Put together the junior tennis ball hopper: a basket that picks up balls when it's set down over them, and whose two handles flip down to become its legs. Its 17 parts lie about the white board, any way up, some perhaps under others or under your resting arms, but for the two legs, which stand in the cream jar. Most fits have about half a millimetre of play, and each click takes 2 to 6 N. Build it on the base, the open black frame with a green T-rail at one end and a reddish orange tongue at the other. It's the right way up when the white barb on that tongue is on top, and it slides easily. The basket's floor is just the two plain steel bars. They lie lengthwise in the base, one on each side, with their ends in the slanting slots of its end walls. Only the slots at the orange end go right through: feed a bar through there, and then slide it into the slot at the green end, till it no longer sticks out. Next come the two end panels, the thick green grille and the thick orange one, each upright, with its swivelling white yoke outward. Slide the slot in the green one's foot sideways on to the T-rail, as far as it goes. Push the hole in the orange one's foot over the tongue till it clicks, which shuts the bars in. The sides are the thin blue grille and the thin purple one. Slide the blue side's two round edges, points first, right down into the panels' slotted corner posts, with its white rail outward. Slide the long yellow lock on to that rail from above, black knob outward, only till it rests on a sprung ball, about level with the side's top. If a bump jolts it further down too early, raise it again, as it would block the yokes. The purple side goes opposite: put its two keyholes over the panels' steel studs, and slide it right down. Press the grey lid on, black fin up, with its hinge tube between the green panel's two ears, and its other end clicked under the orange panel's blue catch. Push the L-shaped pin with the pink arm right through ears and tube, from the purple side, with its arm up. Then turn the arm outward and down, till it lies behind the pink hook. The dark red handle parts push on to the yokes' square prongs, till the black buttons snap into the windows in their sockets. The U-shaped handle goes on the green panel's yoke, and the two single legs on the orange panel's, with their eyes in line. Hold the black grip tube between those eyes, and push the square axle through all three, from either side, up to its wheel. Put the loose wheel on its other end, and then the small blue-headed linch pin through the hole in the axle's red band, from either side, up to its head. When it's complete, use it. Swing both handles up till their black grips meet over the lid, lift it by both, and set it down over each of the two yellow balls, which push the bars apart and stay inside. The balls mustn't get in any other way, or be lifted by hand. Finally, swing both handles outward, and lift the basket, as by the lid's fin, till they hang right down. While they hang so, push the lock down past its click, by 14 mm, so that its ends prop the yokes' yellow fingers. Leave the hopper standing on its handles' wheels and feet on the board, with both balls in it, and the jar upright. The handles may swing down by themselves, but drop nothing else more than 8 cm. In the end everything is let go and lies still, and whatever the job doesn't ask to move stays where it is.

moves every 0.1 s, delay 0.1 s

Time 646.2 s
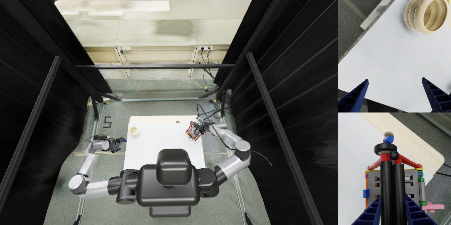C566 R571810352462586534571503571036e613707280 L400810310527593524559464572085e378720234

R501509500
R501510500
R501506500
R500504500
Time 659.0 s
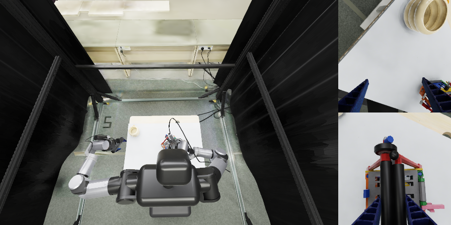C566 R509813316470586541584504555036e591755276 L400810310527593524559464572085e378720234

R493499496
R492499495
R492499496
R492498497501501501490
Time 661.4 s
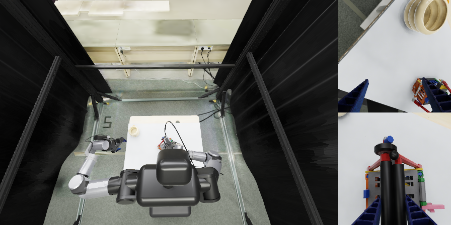C566 R500818311471586542585504552036e582762272 L400810310527593524559464572085e378720234

hold
hold
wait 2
R499500500500501500540
R500500500500501500540
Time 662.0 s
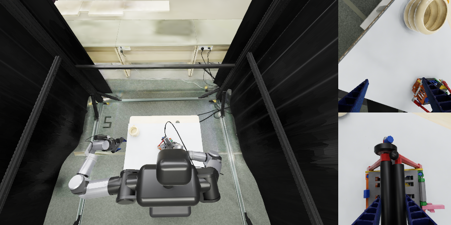C566 R500818311471586542585504552036e582763272 L400810310527593524559464572085e378720234

R500501499500500500534
R502502499499500499514
R502502499
R502502500
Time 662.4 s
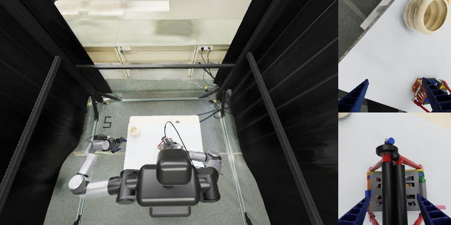C566 R500818311470586542585504552074e581763272 L400810310527593524559464572085e378720234

hold
R501502499
R501502499
R501501499
R501501500
R501502500
hold
R501501499
R501501499
hold
R501502499
R501502499
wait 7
R502496498
R503492496
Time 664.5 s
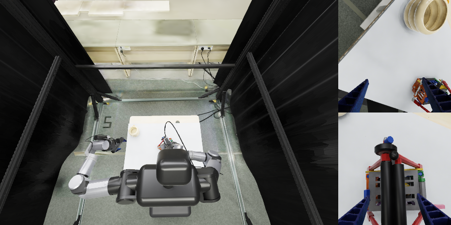C566 R500818311471586542585503552074e581763272 L400810310527593524559464572085e378720234

R505485494
R506480492
R513481494
R522485497
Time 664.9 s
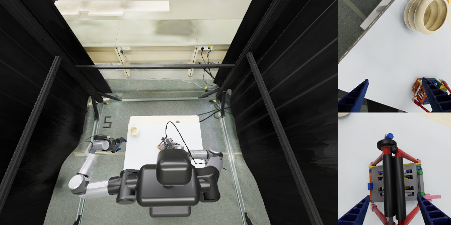C566 R503812308471586541586504551074e585757277 L400810310527593524559464572085e378720234

R529494498e530493481
R533499501e533493473
R534502502
R534502502
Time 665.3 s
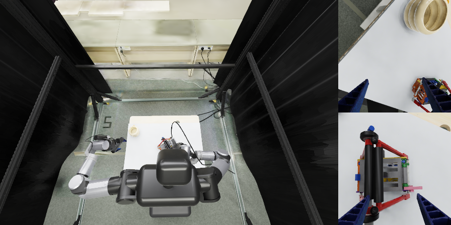C566 R515810307471586542585503552074e597752273 L400810310527593524559464572085e378720234

R536502503
R536502503e529481472
R536502503e526481471
R536502502
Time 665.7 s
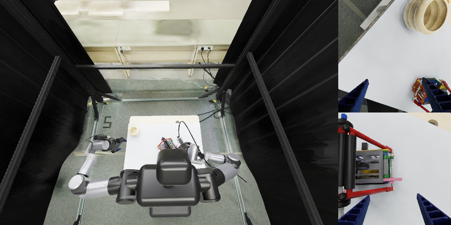C566 R527811309471586542585503553074e608745265 L400810310527593524559464572085e378720234

R536502503
R536503503
R537503503
R537503503e514470482
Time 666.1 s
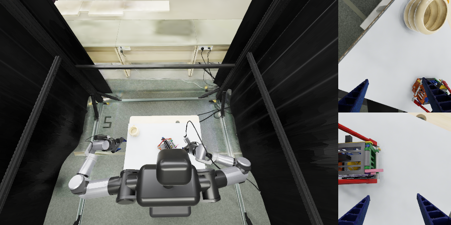C566 R543813310470586541585504552074e619731257 L400810310527593524559464572085e378720234

R535503503e511472484
R531502502
R526502502
R520501502
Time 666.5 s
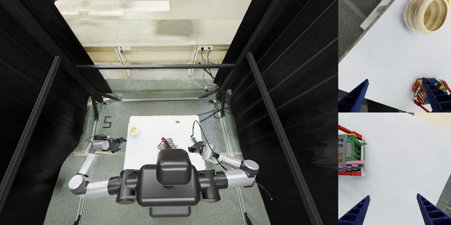C566 R556814311471586542585504552074e623720252 L400810310527593524559464572085e378720234

R517501502
R510500501
R508500501
R508500502
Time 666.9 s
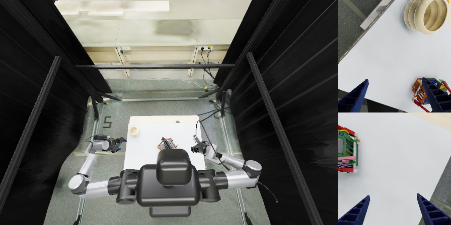C566 R561814312471586542585504552074e624715251 L400810310527593524559464572085e378720234

R510500502
R509500501
R508500500
R508501500
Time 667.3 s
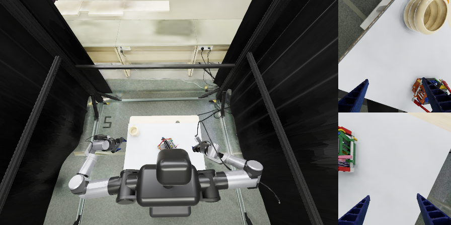C566 R564814312471586542585504552074e624713250 L400810310527593524559464572085e378720234

R506501500
R504500500
hold
hold
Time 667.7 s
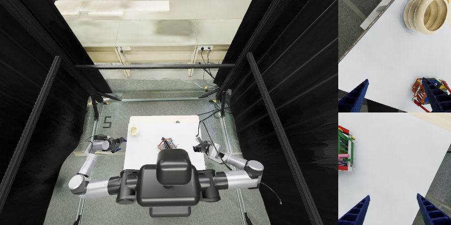C566 R566815312471586542585504552074e625712250 L400810310527593524559464572086e378720234

hold
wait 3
L500491500500500500488
L500482500500500500488
L500467500500501500481
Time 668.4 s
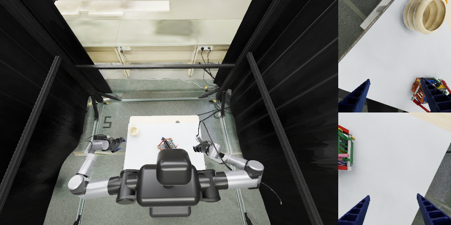C566 R567815312471586542585503552074e625711250 L400808310527593524559464572078e378718234

L501457500500501500486
L500453501501500501480
L500454499500500500487
L500465499500500500481
